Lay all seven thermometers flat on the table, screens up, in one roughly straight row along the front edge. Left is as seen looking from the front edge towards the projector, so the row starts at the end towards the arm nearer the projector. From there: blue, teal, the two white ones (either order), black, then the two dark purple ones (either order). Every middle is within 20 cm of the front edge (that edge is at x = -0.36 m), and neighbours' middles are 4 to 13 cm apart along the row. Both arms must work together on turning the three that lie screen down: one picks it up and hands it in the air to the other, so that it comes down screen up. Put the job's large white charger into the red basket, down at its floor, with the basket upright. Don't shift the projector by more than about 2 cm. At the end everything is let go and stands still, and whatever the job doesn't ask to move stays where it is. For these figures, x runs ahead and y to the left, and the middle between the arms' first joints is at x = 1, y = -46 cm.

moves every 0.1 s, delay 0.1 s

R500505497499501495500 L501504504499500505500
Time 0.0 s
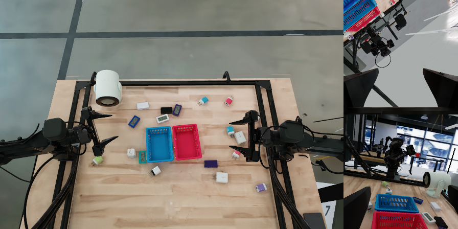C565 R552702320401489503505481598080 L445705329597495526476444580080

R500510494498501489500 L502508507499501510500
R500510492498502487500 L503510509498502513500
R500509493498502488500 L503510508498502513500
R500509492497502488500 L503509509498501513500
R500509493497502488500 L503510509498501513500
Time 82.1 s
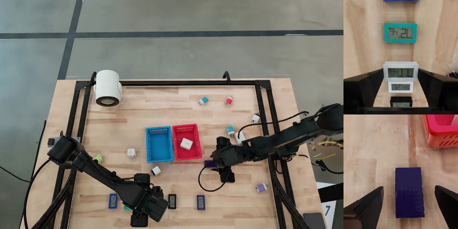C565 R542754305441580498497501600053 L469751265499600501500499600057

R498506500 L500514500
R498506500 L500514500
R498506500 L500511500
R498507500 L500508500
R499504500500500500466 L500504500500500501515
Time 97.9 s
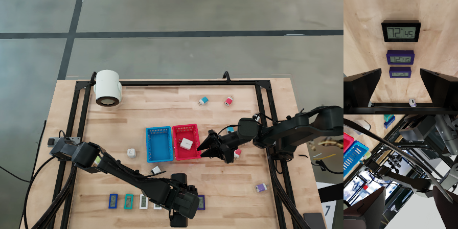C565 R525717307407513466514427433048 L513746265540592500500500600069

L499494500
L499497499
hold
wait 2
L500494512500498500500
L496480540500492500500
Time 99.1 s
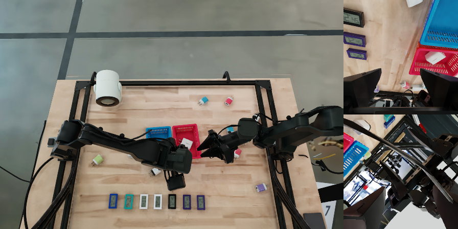C565 R525717307407513466514427433048 L504728301538592511474500597069

L497499503
hold
hold
hold
hold
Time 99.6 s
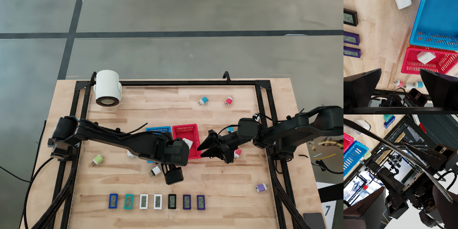C565 R525717307407513466514427433048 L504727301538592511474500596069

hold
hold
hold
hold
hold
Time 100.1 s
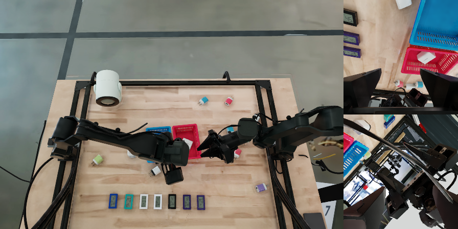C565 R525717307407513466514427433048 L504727301538592511474500596069

hold
hold
hold
hold
hold
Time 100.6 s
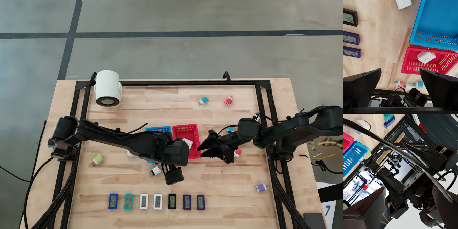C565 R525717307407513466514427433048 L504727301538592511474500596069

done
